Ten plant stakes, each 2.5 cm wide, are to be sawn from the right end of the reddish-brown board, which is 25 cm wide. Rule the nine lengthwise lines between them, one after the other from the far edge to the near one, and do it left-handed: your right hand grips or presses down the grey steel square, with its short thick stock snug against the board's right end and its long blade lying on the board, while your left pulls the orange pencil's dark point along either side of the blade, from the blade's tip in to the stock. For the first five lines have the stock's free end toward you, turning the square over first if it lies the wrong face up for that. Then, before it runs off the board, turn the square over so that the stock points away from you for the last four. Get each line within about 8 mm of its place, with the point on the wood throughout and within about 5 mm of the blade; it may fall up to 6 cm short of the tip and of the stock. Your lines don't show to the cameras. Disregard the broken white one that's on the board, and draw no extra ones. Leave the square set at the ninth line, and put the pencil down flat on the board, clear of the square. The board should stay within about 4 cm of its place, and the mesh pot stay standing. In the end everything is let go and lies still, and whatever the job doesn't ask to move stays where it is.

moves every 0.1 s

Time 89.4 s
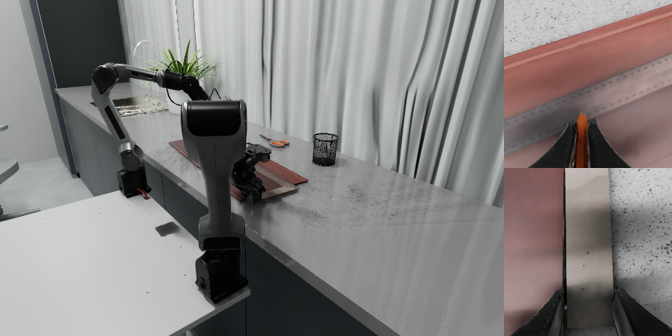C523 R502607442538589527556501417032 L479591526558581510520499402007

R503500500501504499490 L460532556499479512494
R504500500501504499490 L475528536500487510494
R504499500501504499490 L486522519500494508494
R504499500501504499490 L493517508500498506494
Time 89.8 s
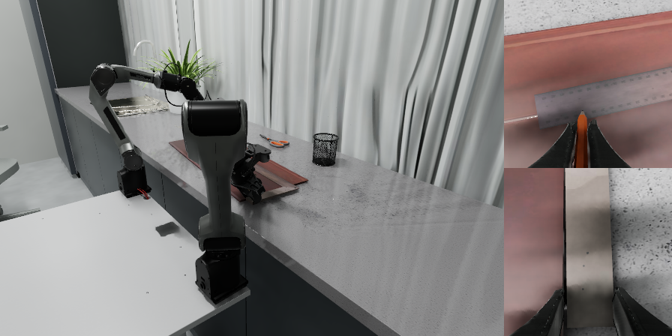C523 R502607442538589527556501417032 L472594536552584518533499406007

R504499500501504499490 L495516506500499506494
R504499501501504499490 L496516505500499506494
R502499503501503500490 L496515505500499506494
R501499504 L496514505500499506494
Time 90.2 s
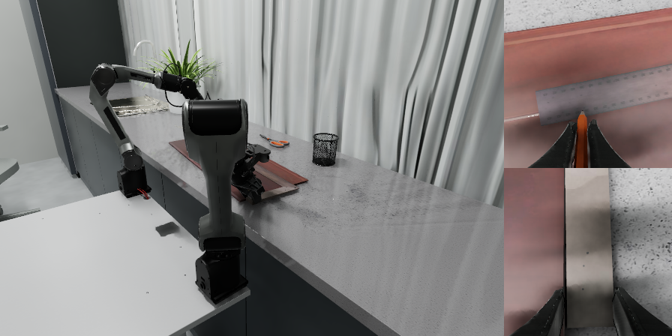C523 R502607442538588527556501417032 L472596537551584518534500406007

R500499505 L497511503500499505494
R500498504 L498507501
R501498504 L498504500
R501498503 L498502500
